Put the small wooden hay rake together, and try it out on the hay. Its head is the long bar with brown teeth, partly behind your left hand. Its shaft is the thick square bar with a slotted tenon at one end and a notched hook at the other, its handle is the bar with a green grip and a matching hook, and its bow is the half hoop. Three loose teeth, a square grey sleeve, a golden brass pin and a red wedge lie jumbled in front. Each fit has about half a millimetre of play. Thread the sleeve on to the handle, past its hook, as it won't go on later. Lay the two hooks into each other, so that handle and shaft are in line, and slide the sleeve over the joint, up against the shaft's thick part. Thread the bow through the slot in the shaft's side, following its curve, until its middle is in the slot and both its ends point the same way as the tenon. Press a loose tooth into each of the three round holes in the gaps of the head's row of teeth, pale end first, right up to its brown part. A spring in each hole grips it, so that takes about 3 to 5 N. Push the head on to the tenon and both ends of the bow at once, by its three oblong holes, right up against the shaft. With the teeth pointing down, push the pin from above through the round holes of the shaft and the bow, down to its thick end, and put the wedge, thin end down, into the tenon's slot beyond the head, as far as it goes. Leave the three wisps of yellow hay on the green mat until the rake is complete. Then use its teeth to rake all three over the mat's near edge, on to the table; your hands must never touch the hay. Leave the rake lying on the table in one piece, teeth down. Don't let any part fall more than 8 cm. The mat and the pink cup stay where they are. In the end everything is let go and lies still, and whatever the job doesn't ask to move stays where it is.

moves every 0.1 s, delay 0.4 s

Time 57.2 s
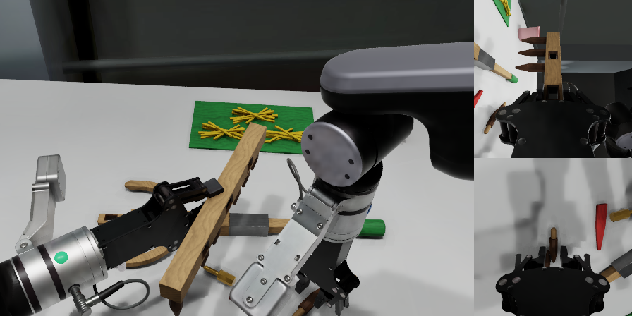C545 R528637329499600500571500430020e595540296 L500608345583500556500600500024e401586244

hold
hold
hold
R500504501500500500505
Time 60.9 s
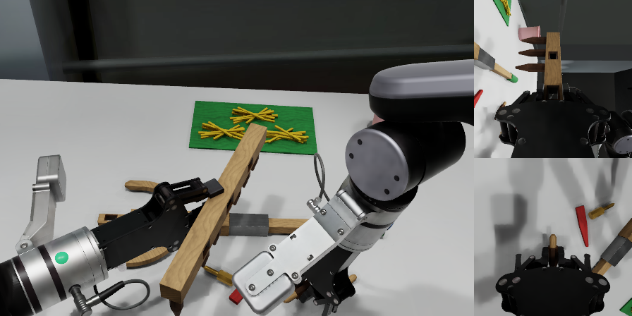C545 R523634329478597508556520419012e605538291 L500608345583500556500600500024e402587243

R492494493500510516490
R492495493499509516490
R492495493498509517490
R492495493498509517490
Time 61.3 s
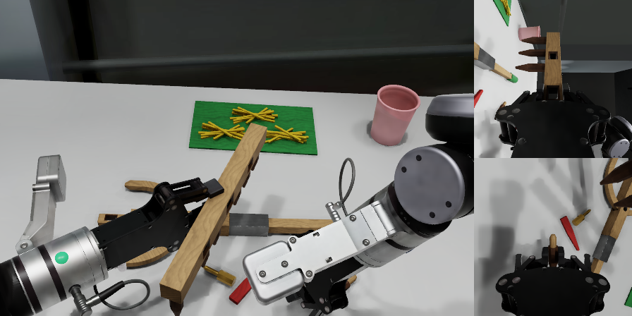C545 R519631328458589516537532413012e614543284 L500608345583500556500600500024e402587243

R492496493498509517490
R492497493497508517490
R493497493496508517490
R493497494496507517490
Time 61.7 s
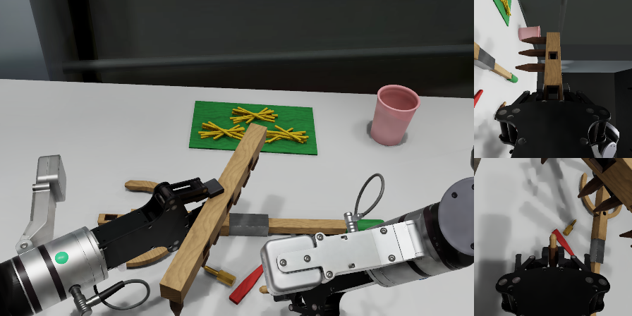C545 R516628326440577522516538409012e621548276 L500608345583500556500600500024e402587243

R493497495496507517490
R493498495496507517490
R493498495496506517490
R494499495495505517490
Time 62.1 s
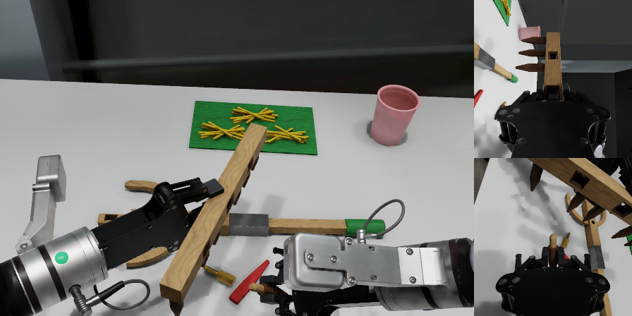C545 R512625324426561527496537407012e624552269 L500608345583500556500600500024e402587243

R494499495495505518490e498519490
R493499495494504518490e496520491
R493500494494504518490
R493499495494503517490
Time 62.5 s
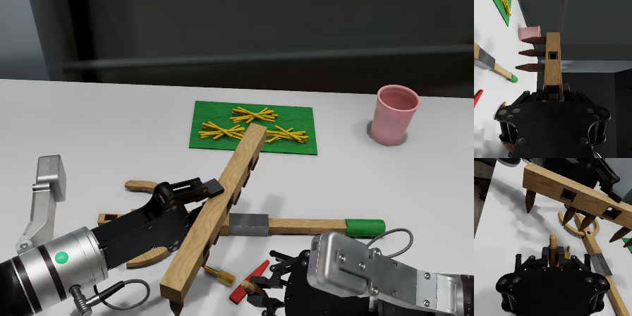C545 R508623322415542532479529406012e625556266 L500608345583500556500600500024e402587243

R492500495494502517490
R491499496495502517490
R491500496495502516490
R491502498497501509490
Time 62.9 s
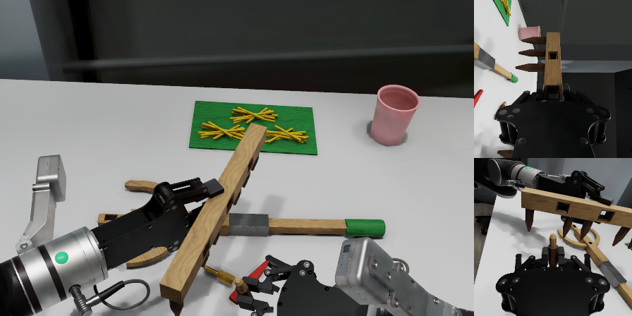C545 R504620320408518535467513406012e623564263 L500608345583500556500600500024e402587243

R493503501
R493500503
R493500503499500501490
R493500503
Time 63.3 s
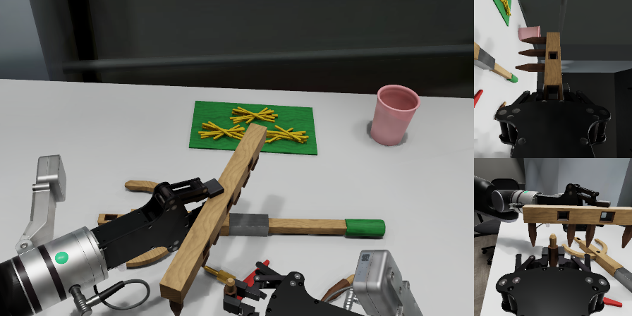C545 R501619319407502536464501407012e619571263 L500608345583500556500600500024e402587243

R494500503
R497499502
hold
hold
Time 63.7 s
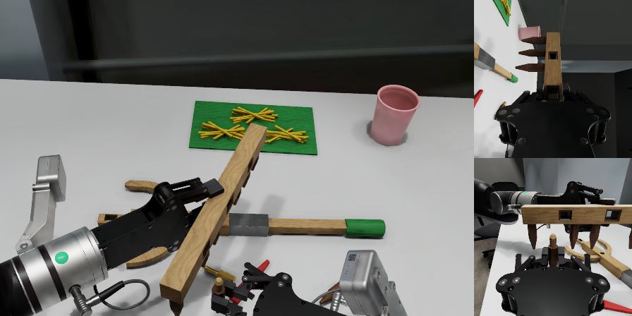C545 R498620320407501536464499407012e617573264 L500608345583500556500600500024e402587243

hold
R493500504
R485500507
R484498506
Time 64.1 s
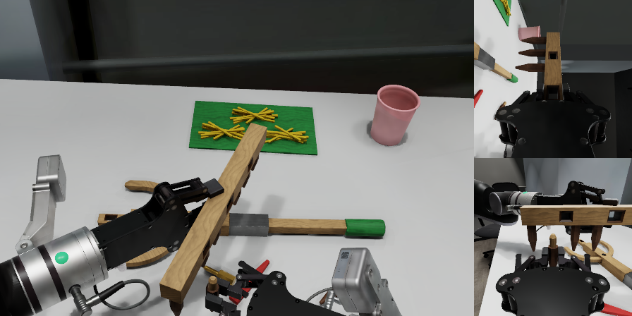C545 R497620320407501536464499407012e616574265 L500608345583500556500600500024e402587243

R489498505
R494498504
R497496502
R499493501
R500491500
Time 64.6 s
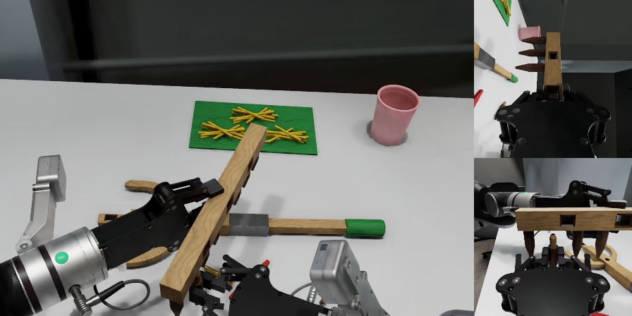C545 R492620322407501536464499407012e613575267 L500608345583500556500600500024e402587243

R500490501
R500489500
R500488500
R500488501
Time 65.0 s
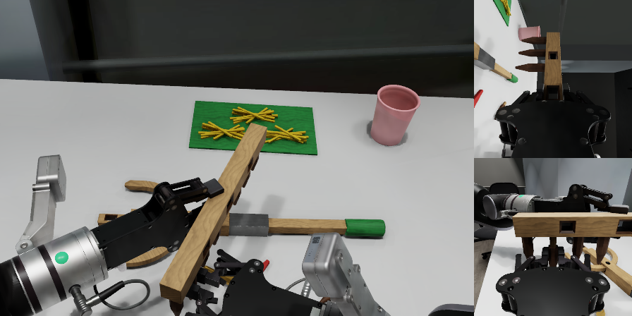C545 R491618323407501536464499407012e613575267 L500608345583500556500600500024e402587243

R500492501
R500494501
R500497500
R500497500
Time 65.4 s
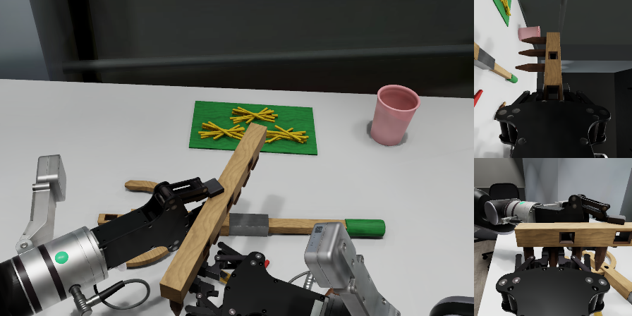C545 R491615323407501536464499407012e614573267 L500608345583500556500600500024e402587243

R500497501
R500497501
R500497500
R500497500
R499498501
R499498501
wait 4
R500499500501500500514
R500499500501500500514
R500499500500500500512
hold
hold
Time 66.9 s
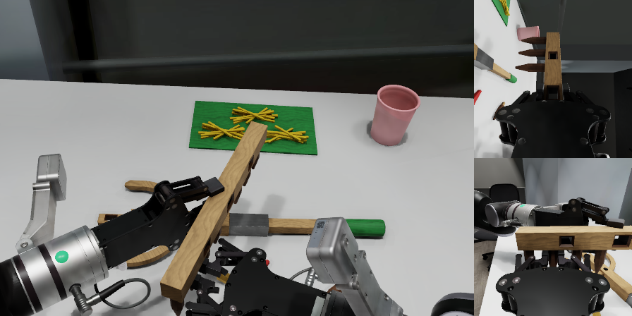C545 R491614323407501536464499407013e615573267 L500608345583500556500600500024e402587243

hold
hold
R512501495
R524502491500500499500
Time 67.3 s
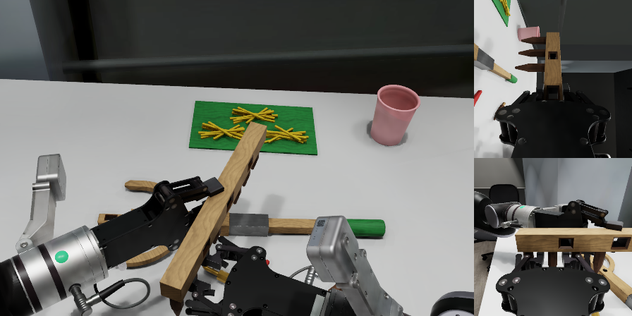C545 R491613323407501536464499407025e615572267 L500608345583500556500600500024e402587243

R526504493500498494500
R522507496500495489500
R520510502501494485500 L500494501
R519511505502493483500 L500493501
R517510505503492482500 L501491501
R518510506502492482500 L500491501
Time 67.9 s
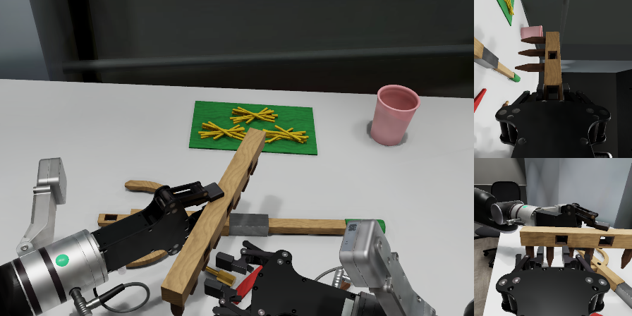C545 R499613321406507533467503406025e620567265 L500610345583502556499600499024e402587243

R518511506502492482500 L500491501e502503496
R519511507502492483500 L500492501e502504495
R519511506502491483500 L501495500
R520513508502491483500 L502497499
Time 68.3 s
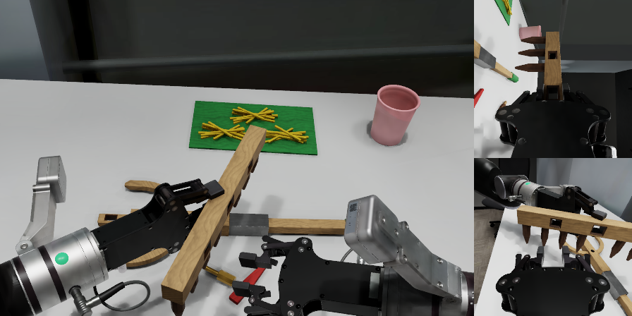C545 R505615323406525524478511403025e624560265 L500608345583501556499600499024e402587243

R520513508501490484500 L502497499
R519513508501490484500 L502497499
R519513508501490484500e493496511 L501497500
R519513507501490484500e491497512
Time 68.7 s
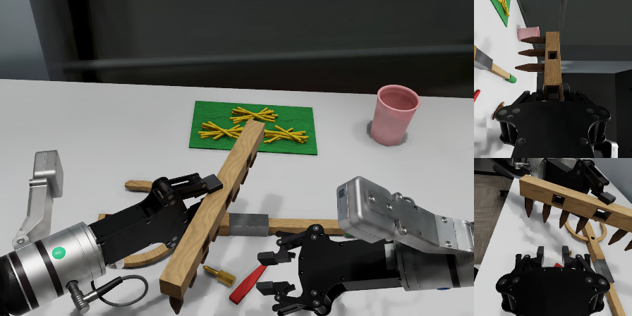C545 R511618325412546513495518402025e624554268 L499607345583501556499600499024e402587242

R519512509501490485500
R519512509500489485500
R520514508499489485500 Le503504496
R520514508499489485500 Le504504496
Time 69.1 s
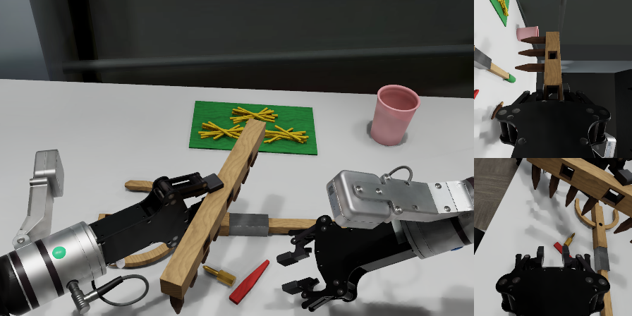C545 R518622327423564501515519403025e622550273 L500606345583501556500600499024e402588242

R520514508499488485500
R520514508499488486500
R519514507499489487500
R518514506498491488500
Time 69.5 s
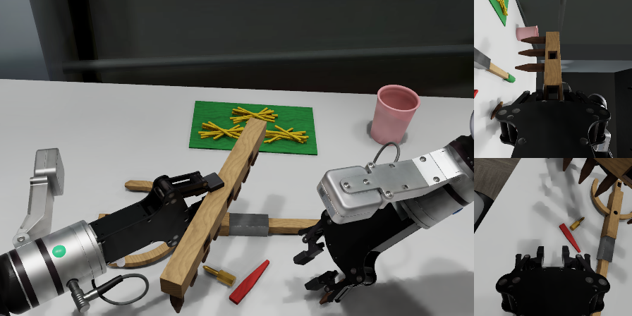C545 R526626330440579488537514408025e616548281 L500606345583500556500600500024e403588242

R514511505498493490500
R510511503499496494500
R507511502500498497500e493492506
R507513500499500497500e493491506
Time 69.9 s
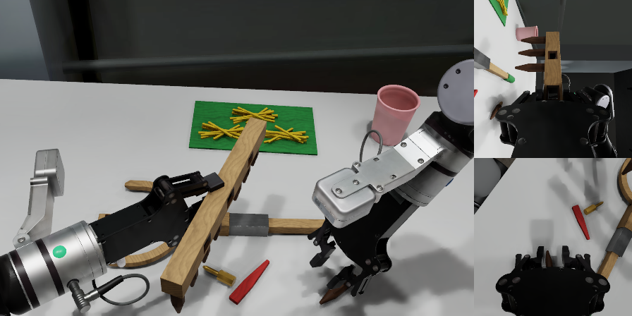C545 R531629332456587479553506415025e610546287 L500606345583500556500600499024e403588241

R508512501499500496500
R507512500499499497500
R506511500
R506510499
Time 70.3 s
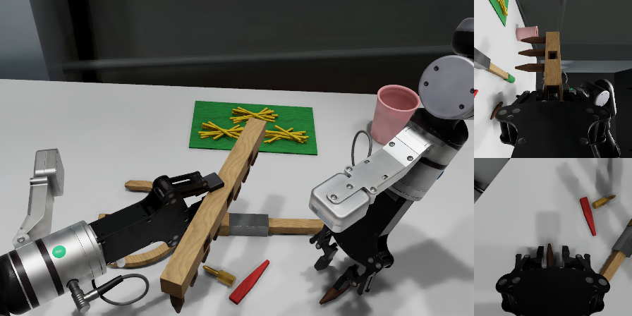C545 R533632333463589476559503419025e605545290 L500606345583500556500600499024e403589241

R505508498e497496502
R505506498e498495502
R506504500
R504503500
